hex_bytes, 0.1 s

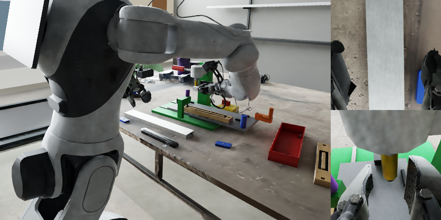R 150 314 1117, -70 16 70, 71 0 71, 35. L -108 362 1036, 48 77 -42, -65 0 -76, 74. Camera 445, 0 36 93, 100 0 0

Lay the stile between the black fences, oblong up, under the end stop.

800800800800800800B5081C7F18918008008005F4
